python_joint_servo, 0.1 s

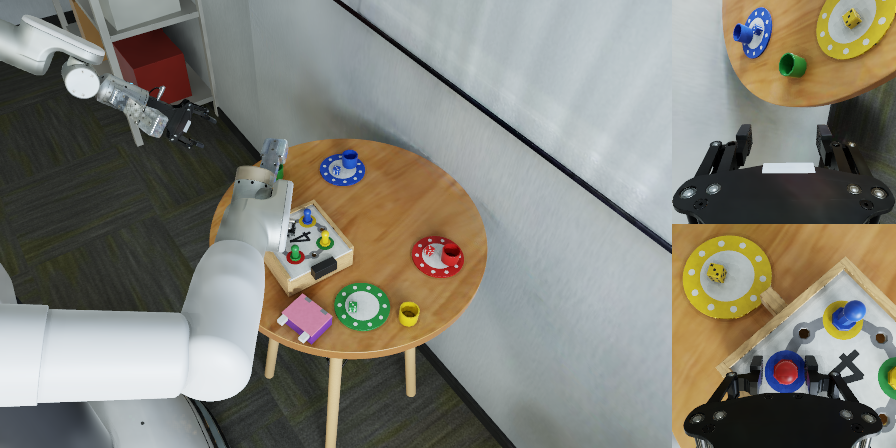R joints 70 16 -92 -72 79 45 -9, 503 52 70, 32 38 -87, 77 -64 0, 34. L joints -56 83 89 -109 -12 14 -4, 467 325 141, 74 -20 -64, -67 -20 -71, 52. Camera 223 -614 911, 35 56 -75, 86 -51 2
right.servo_j([1.228, 0.275, -1.607, -1.253, 1.386, 0.778, -0.165])
right.gripper.move(0.034)
left.servo_j([-0.981, 1.445, 1.550, -1.902, -0.203, 0.247, -0.071])
left.gripper.move(0.052)

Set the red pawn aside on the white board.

right.servo_j([1.235, 0.275, -1.604, -1.255, 1.390, 0.785, -0.164])
right.gripper.move(0.027)
left.gripper.move(0.053)
